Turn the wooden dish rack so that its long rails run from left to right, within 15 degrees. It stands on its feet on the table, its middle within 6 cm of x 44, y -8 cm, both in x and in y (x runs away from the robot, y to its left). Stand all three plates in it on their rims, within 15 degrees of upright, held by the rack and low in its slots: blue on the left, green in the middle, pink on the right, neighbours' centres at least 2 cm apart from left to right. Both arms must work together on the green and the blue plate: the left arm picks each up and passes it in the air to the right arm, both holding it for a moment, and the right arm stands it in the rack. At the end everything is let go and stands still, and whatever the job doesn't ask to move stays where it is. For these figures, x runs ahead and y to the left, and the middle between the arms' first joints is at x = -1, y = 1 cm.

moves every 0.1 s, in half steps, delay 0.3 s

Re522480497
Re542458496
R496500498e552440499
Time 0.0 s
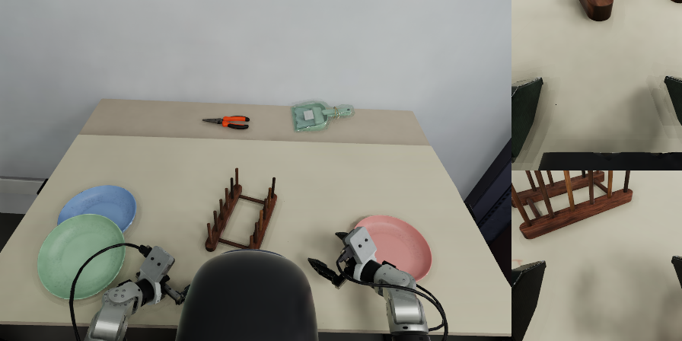C545 R542665354436533569573500568092e567649276 L465681346556550566578494438091e439656269

R490502499498500506500e544436506
R492500500498500508500e537434514
R494498500500502508500e523454513
R504500500
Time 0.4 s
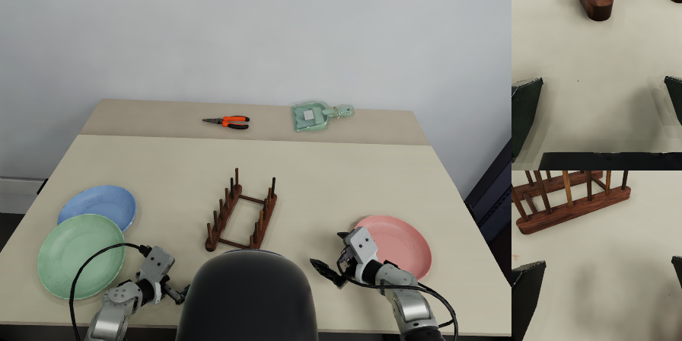C545 R543665354437535569573497568092e572644275 L465681346556550566578494438091e439656269

R510498503
R516494505
R512498505
R508496504
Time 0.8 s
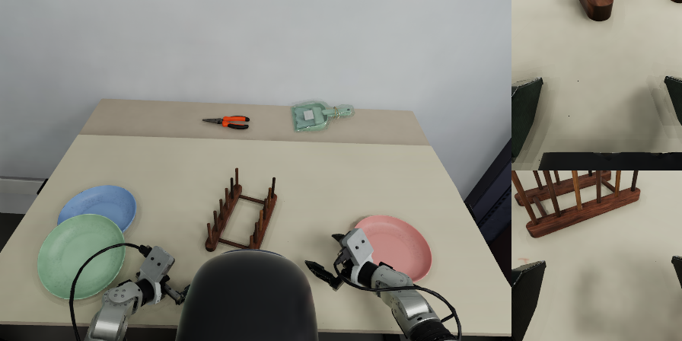C545 R540666353434533567572501570092e576637277 L465681346556550566578494438091e439656269

R504498504
hold
hold
hold
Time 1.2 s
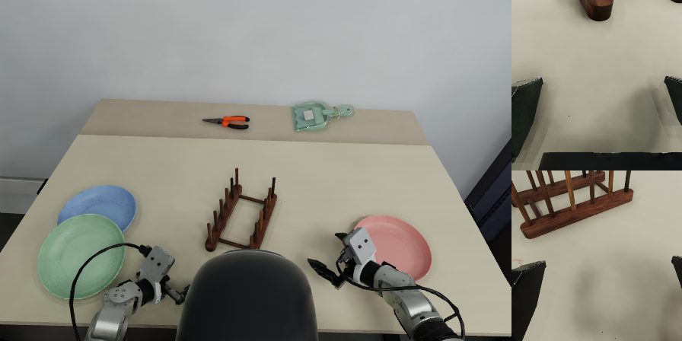C545 R541665354436533569573500568092e577635277 L465681346556550566578494438091e439656269

hold
R488500503500494498471 L473490489500490494460
R474500503498486498471 L449478477499480488460
R478502501498488496484 L455476482501482488460
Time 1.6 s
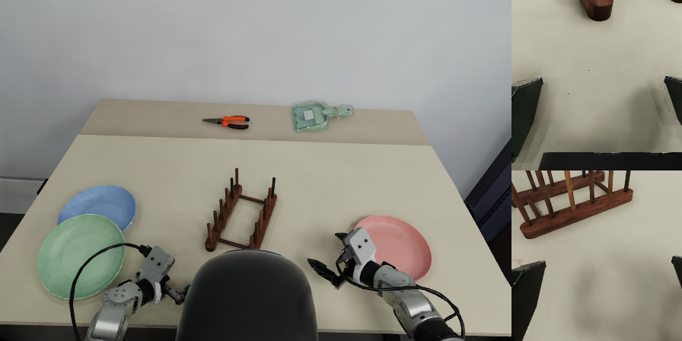C545 R541665354436533569573500568092e577635277 L465681346556550566578494438091e439656269

R474510497496486496500 L453468484503480488468
R468510498496484496500 L443468479503476486481
R466508502496484496500 L443470475501476486493
R466510500494484494500 L439464477503476484500
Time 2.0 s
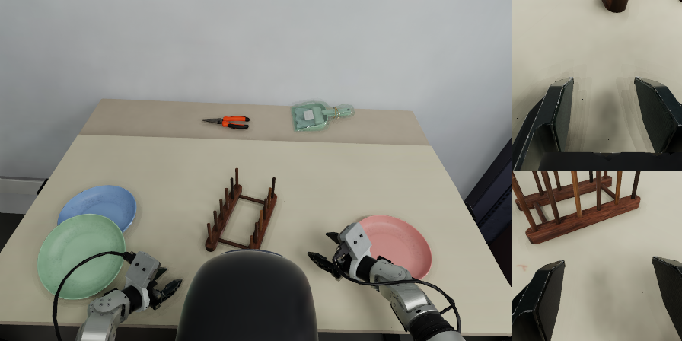C545 R538664355432533566570499572063e577635280 L458680342552548571583490446039e439656264

R464510500494482494500 L435464475501474484500
R466510500496482494500 L439468475501476484500
R466510500496482494500 L437468475501474484500
R462510502496480494500 L430468471501472484500
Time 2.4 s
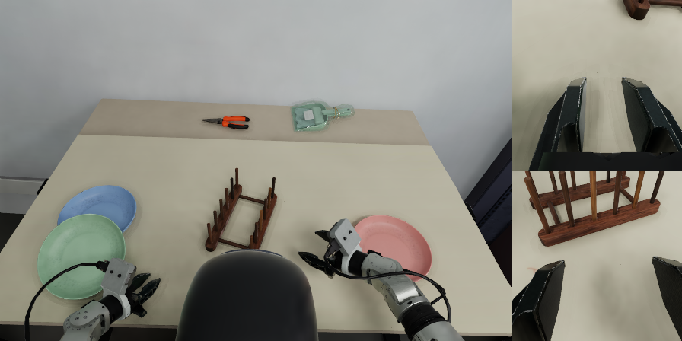C545 R532664356427535559563499578063e575635284 L448675338545544578589483458026e439655258

R466508502496482496500 L439472473501476486500
R466510502496482494500 L437474477501476484500
R462510500496480494500 L429476478501472482500
R466508500496484494500 L437484479499474484500
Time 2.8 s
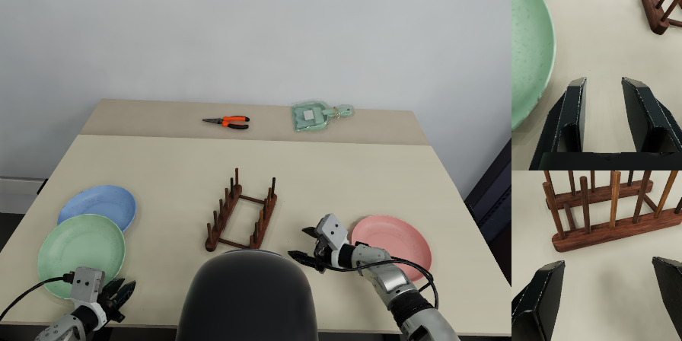C545 R526664356421537550553499585063e572636289 L437671334535541584593475473026e439653254

R466510500496484494500 L433486479499474484500
R458508500496480494500 L425488482499470482500
R464506502496482496500 L437492485499474486500
R468508502496482494500 L433490489499474486500
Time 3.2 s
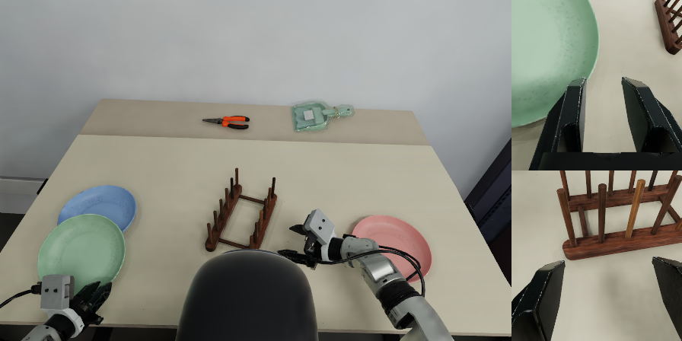C545 R520665357418539541544499590063e569636294 L426667331526537589593467486026e439653252

R462508502496480494500 L423492490499470484500
R466504502498484494500 L437494489499476486500
R486506501500492496500 L435496489499474486500
R496506498 L426496494499472484500
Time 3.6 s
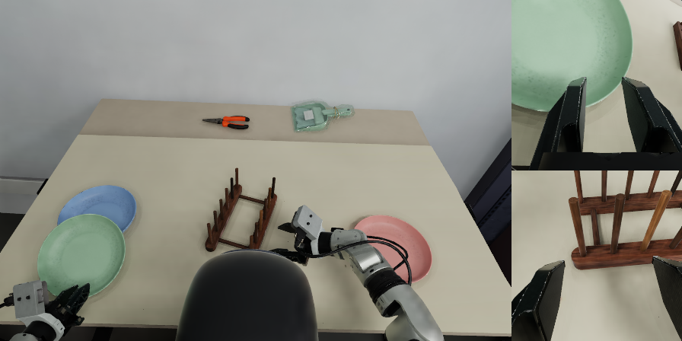C545 R513665358414541531535501594063e565636298 L415666329515535592591459501026e438652253

R494502498 L440496495501476486500
R494500496 L442500493499476486500
R494500496 L442498493499476488500
R494500496 L440500493499476486500
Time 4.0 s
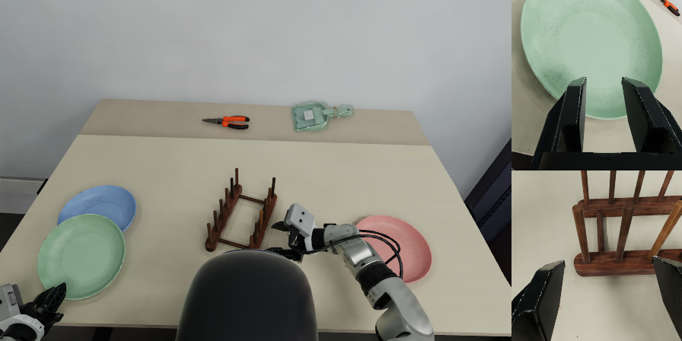C545 R511666358414543528531500595063e562635301 L404666328504535594586451515026e436652256

R496498498 L460496494502486492500
R496498498 L466496496502488492500
L468494496500488494500
L468492498500488494500
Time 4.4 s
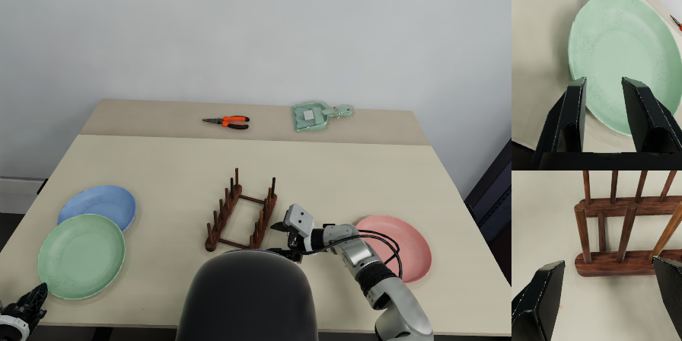C545 R510666358414543527530500595063e562635301 L396667328495535593580445525026e434651260

L472494495500490496500
L476494497502492496500
L478492497502492498500
L476490497502492498500
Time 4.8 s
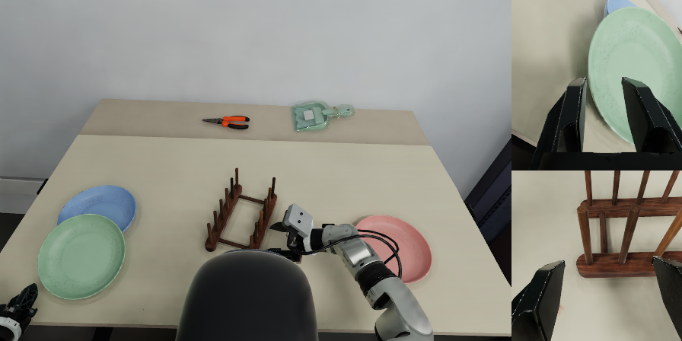C545 R510666357414543526529500596063e562635301 L390667327489536593574441532026e433650262

L476490497500492498500
L480490499500494500500
L488492499
L494492498
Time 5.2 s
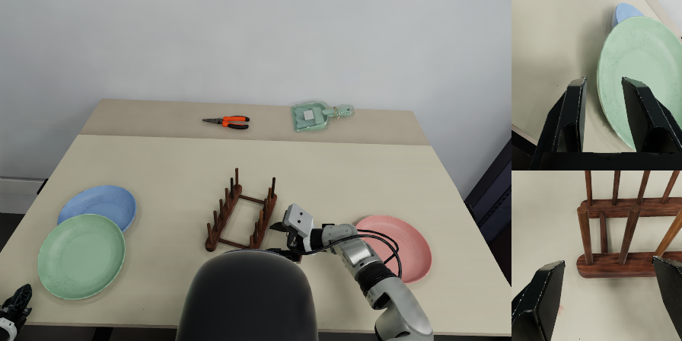C545 R510666357414543526529500596063e562635301 L387668327486536592571439535026e432649263

L494490498
L494490498
L494490498
L496494498
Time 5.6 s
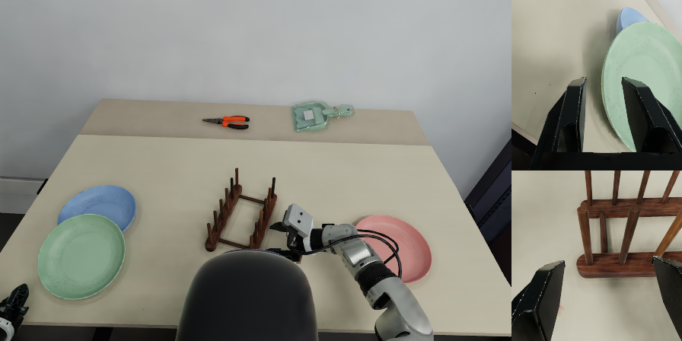C545 R510666357414543526529500596063e562635301 L386668327485536592570438536026e431649264

L498496500
hold
hold
hold
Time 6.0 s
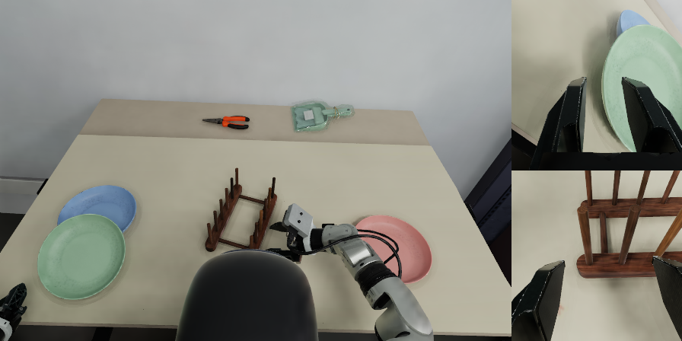C545 R510666357414543526529500596063e561636301 L385667327484536592570439536026e431649264

R482514507 L507516520
R469526512 L514528535500500502500
R469530514 L516536541
R481526515 L516542533
R483520511 L511536527
R485516511 L509532524
R488514509 L509528520
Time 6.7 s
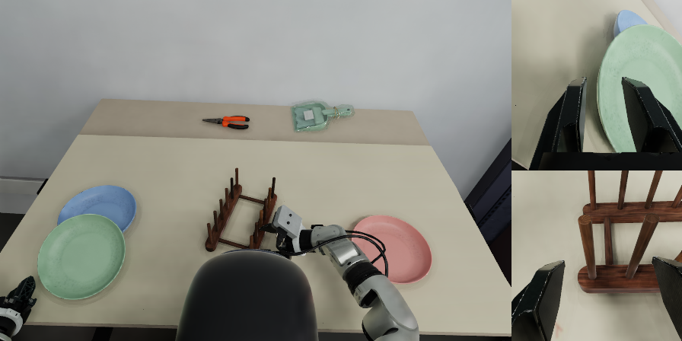C545 R504669358413542525528501596063e557637303 L387669332483534592571439535026e432650267

R490512506 L511524517
R492510506 L511522517
R490508506 L511522517498502500500
R490508506 L511520515
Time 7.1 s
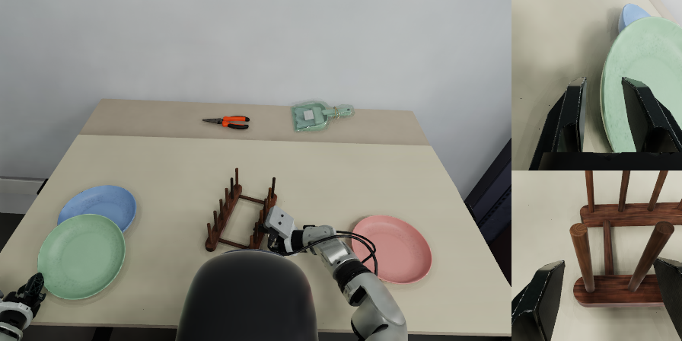C545 R501671360413543525528501596063e554638304 L387673336483535592571440536026e433651270

R492510504 L511518515
R496508502 L511516511
R500506502 L510512507
L510508505
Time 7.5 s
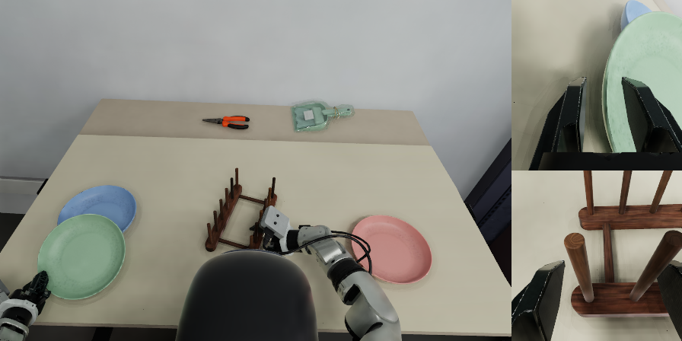C545 R498673361413543526529501596063e551638305 L388675338482535592571440537026e433651272

L510508507
L510508507
L510506505
L506504504
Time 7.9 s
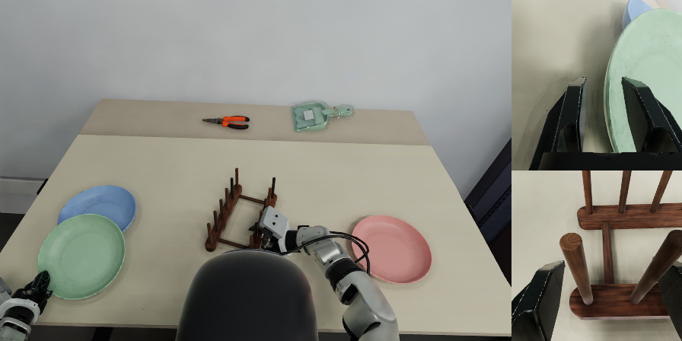C545 R498673361413543526529501596063e550638306 L388676339482535592571440537026e433651272

L504502504
L504502502
hold
hold
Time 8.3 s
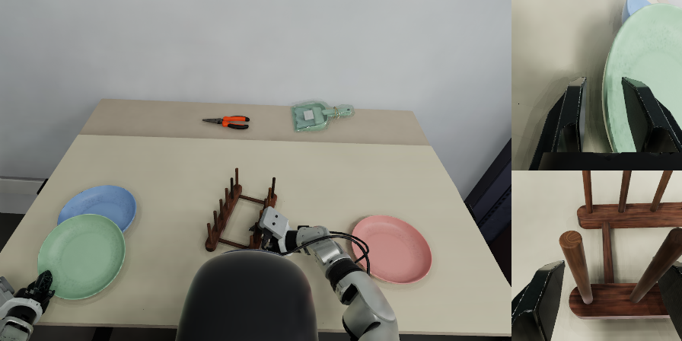C545 R498673361414543526529500596063e550638306 L389677339483536592571440536026e434652273

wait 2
R500500500500498500460 L500500500498500502474
R500500500500498500460 L500500500498500500474
R500500500498500500460 L498502498498500500488
R500500498498500500460 L500502498500500500495
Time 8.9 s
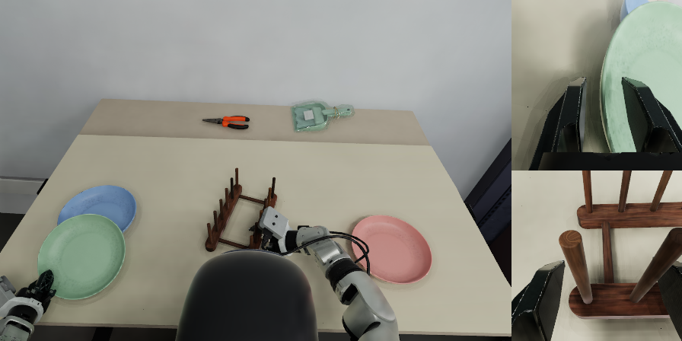C545 R498673361414543526529500596056e550638306 L389677340484536592571440536019e434652273

R500500498498500500460 L498502498500500500495
R500500500498500500460 L498500500500500500495
R504488502500510500490 L500474500
R508476506500520500490 L502448502
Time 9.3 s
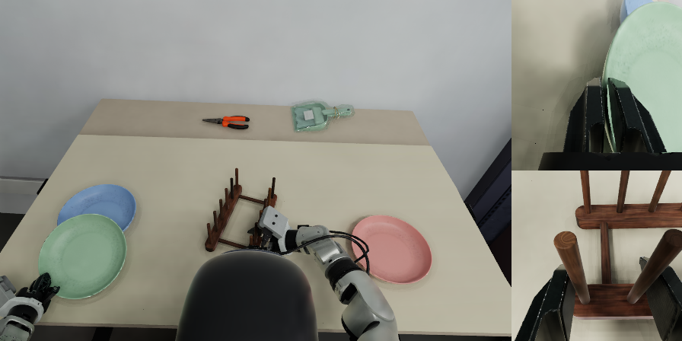C545 R498673361414543526529500596045e550638306 L389677340484536592572440536005e434652273

R508478506500530502490 L519428515504502506495
R504482510500534504490 L534418530510506509495
R501484510502530504490 L534430530512506509495
R505484512502530504490 L544446536510508507495
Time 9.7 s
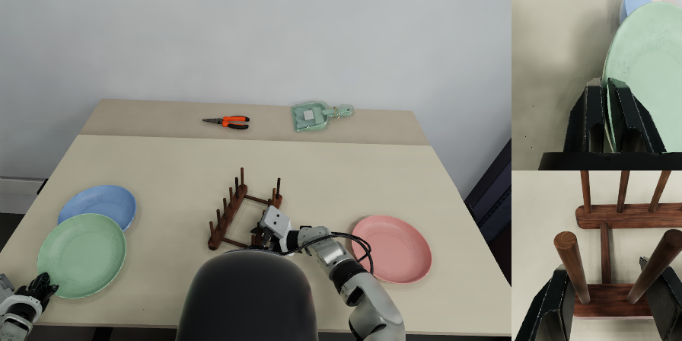C545 R500673361416545530533500594045e553638305 L390676339484539591571441538005e434651272

R509486514504532504490 L552452541512510509495
R509486514504530504490 L554454543513510511495
R509486514504530504490 L560456545513510511495
R511486515504534504490 L562456547513510513495
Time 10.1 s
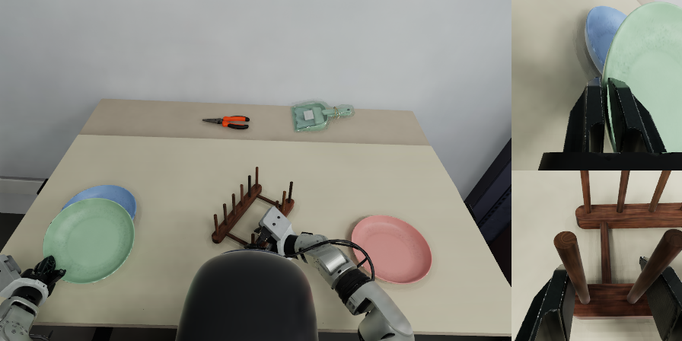C545 R501672362424546546553501585045e557640301 L396664344484535592576445534005e435653273

R509486514504532504490 L560458543511512511495
R509484514504532504490 L562458541511512511495
R511484515504532504490 L566460543511510511495
R511486513504530504490 L566462541510510509495
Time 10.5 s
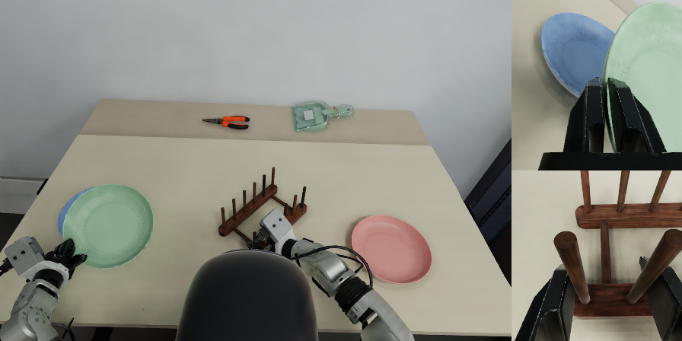C545 R503672364433546558566500575045e557643299 L404659351487530594581448528005e439655276

R511486513504532502490 L566462539511510511495
R513488513504534502490 L570464537509508512495
R513488511504532502490 L568466535508508510495
R515490511504532502490 L570464533508508510495
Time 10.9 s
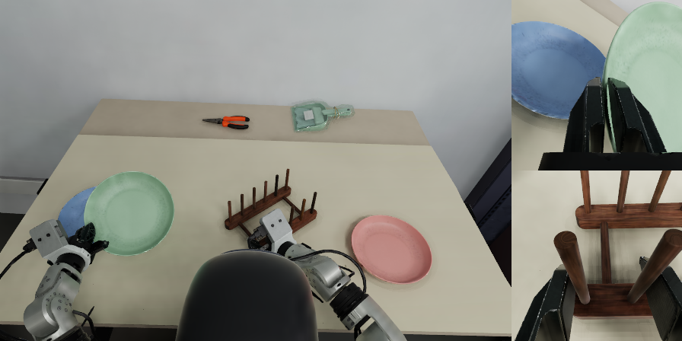C545 R504672365445546570579500562045e556645297 L415654358490525596585453521005e442657280

R515488511504534502490 L574466532508508510495
R513490511504530502490 L572468530508510510495
R517490511504532502490 L574466530510508509495
R519492511504534502490 L576466532510508509495
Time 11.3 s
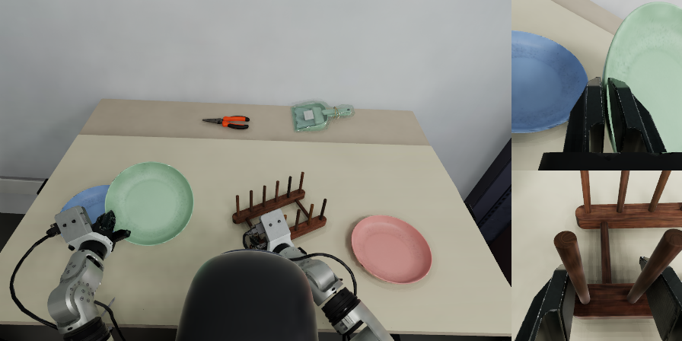C545 R506672367459546579589499546045e553648296 L425650363492522597589458517005e445658283

R516494509504532502490 L574464530510508507495
R516494509504534500490 L574462532510508507495
R521494511504534500490 L574464530510508507495
R521494511504532500490 L574466528510508507495
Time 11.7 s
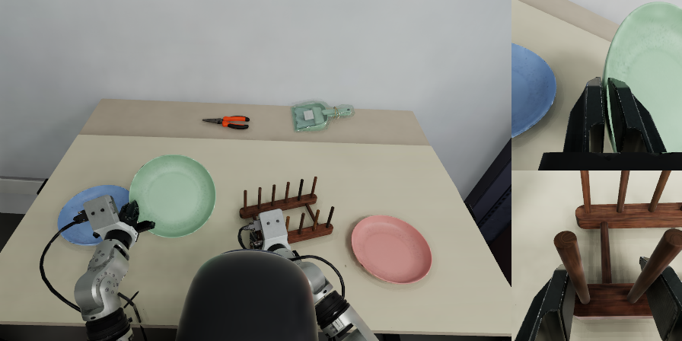C545 R508671368476545586596500527045e548651295 L438646368496519598592463511005e450659288

R514496507504522498490 L551472519508506506495
R512500505504518498490 L543472518508506504495
R506502506504514500490 L541472516508506504495
R504502506504512500490 L543474518508506502495
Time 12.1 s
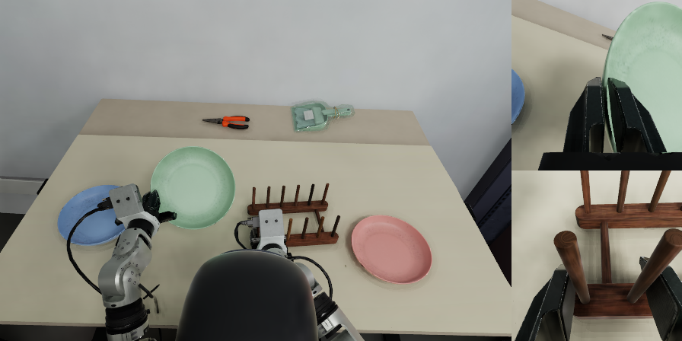C545 R510671369491545589600500510045e543652295 L449643373499517599594467507005e454658292

R506502506504510498490 L539478514506504502495
R506500504506508498490 L533478512506504502495
R504500504506508500490 L531478510508504502495
R504500502504506500490 L529480511508504500495
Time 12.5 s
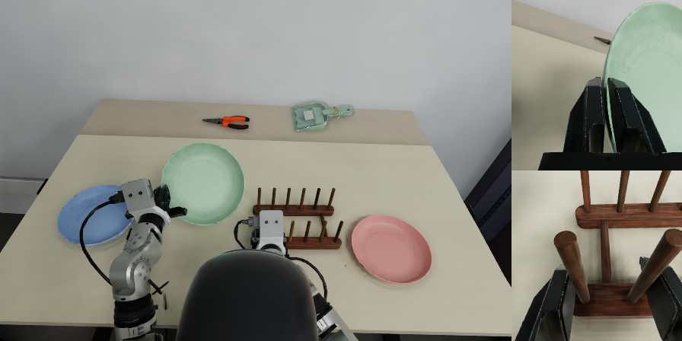C545 R511673370498545589600499503045e541653295 L453641375500516599595469505005e456657293

R500502500504506500490 L529478511508504500495
R500502500502506498490 L529476511506504500495
R502502500502506498490 L525478511506504500495
L520482507506504500495
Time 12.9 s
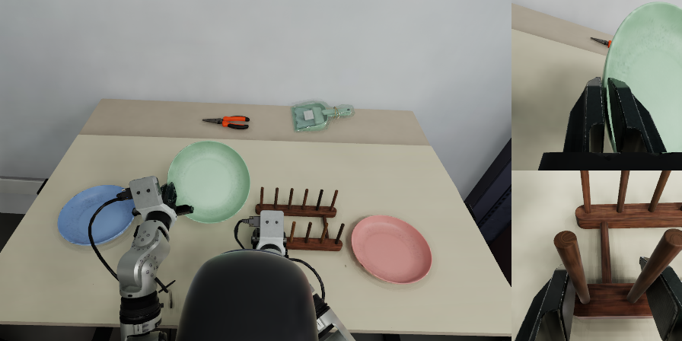C545 R512673371501544590600500499045e540653295 L457640376500515599596471504005e457657295

L516486505506504498495
L514482503506504498495
L512484503506504498495
L514484503506504498495
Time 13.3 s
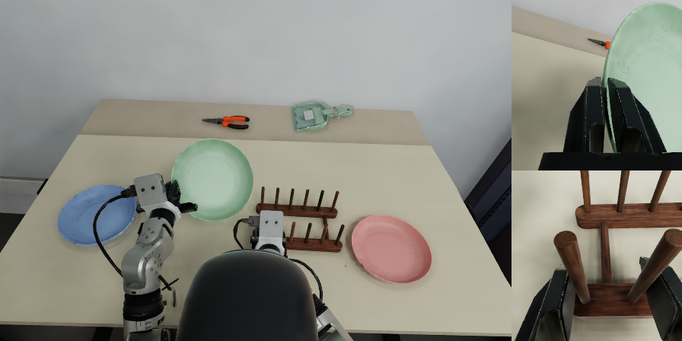C545 R512673371503544590600500497045e539653295 L459639377501515599596472504005e458657296

L512486503
L506488502
L504494502
hold
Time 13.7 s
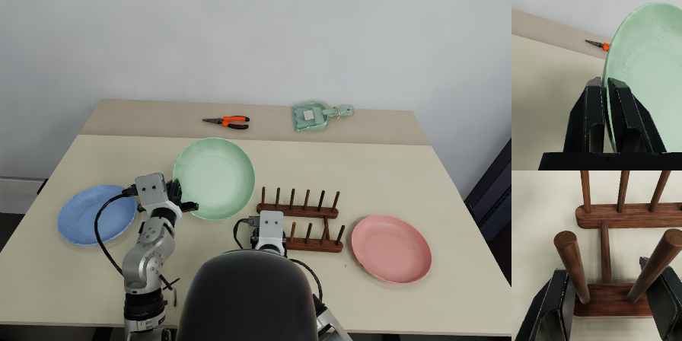C545 R513673371504543590600499496045e539653295 L460638377502513599596471502005e458657296

hold
hold
hold
hold
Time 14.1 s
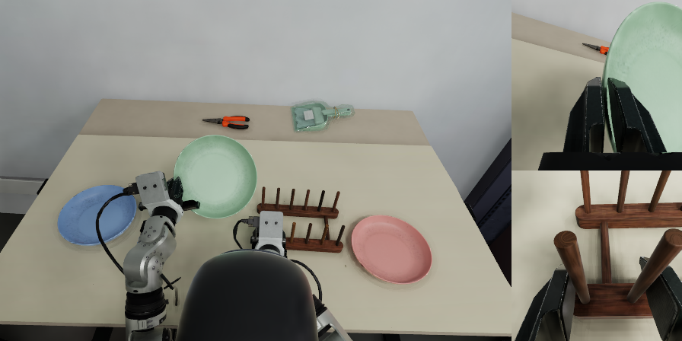C545 R513673371505543590600499496045e539653294 L460637378502512599596471501005e459656296

R500500500500500500514
R500500500500500500514
R498500500500500500511
hold
hold
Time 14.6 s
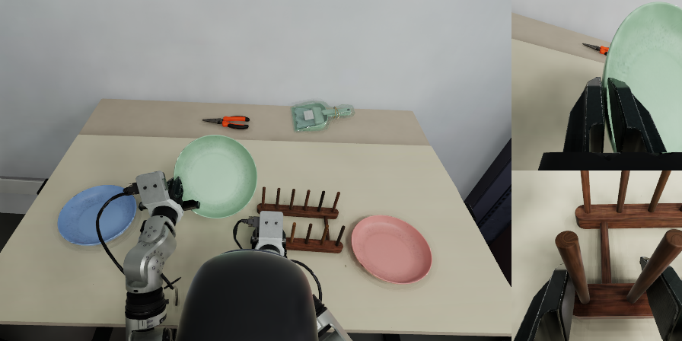C545 R513673371505543590600499495051e539653294 L460637378502512599596471501005e459656296

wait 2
R499488474
R497476446
R493474450
R486470455507488490500
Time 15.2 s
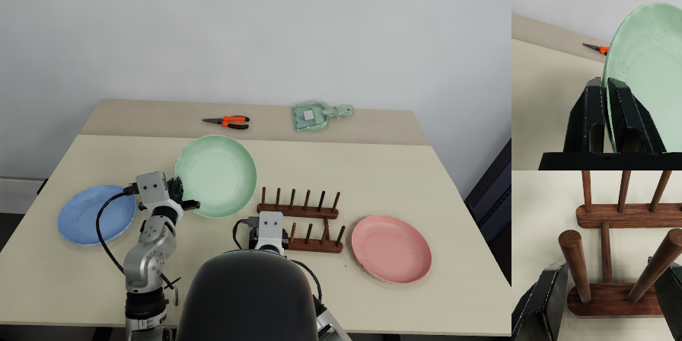C545 R513673371505543590600499496057e539653294 L460637378502512599596471501005e459656296

R482472451513482475500
R477476449514478467500
R476476457518478465500
R478480467518476465500
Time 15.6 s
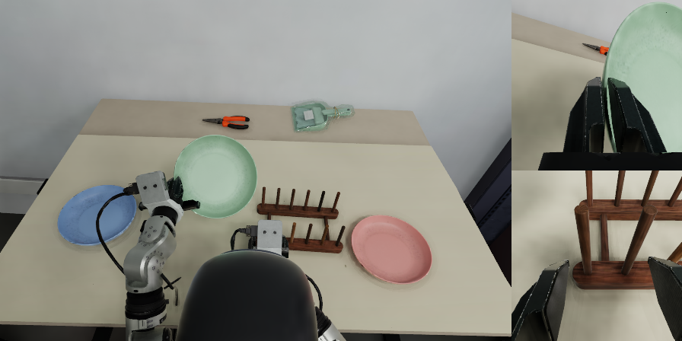C545 R512670363505542591600497496057e540656290 L460637378502512599596471501005e459656296

R479484473516476465500
R479484479516478463500
R479484485516478463500
R482484491518478463500
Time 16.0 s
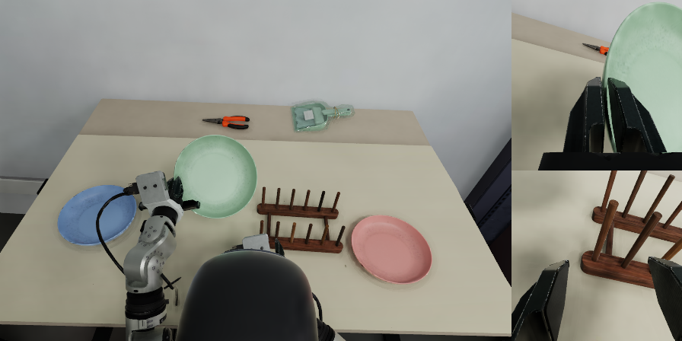C545 R509666356500532595597476508057e545656288 L460637378502512599596471501005e459656296

R482484495516478465500
R482484501516478465500
R482484503516478465500
R482486505516478465500
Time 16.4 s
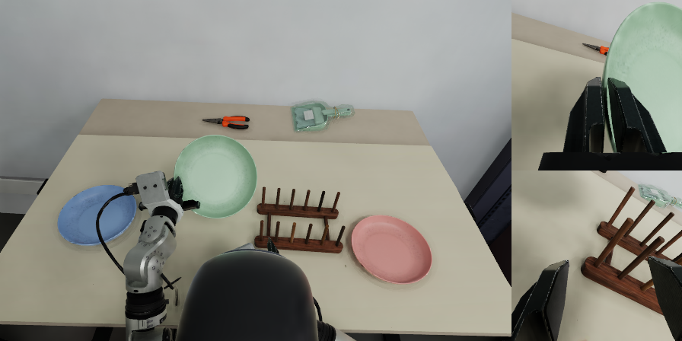C545 R505663353491523597585452519057e548654291 L460637378502512599596471501005e459656296

R484486505516480463500
R484486505518480463500
R486488507518480463500
R488486507516480465500
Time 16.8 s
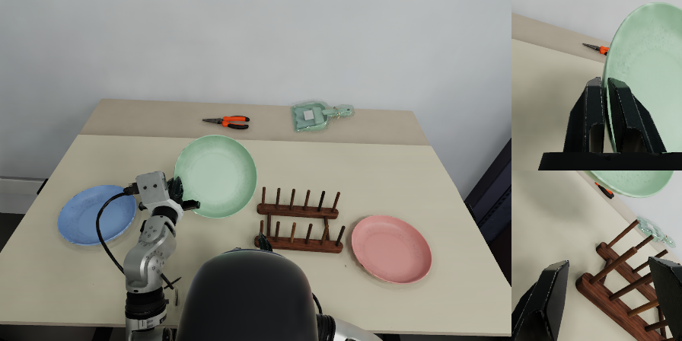C545 R501660353481516597570433524057e550650295 L460637378502512599596471501005e459656296

R488486509516480465500
R488486509516480465500
R484484507518480465500
R486484509518480465500
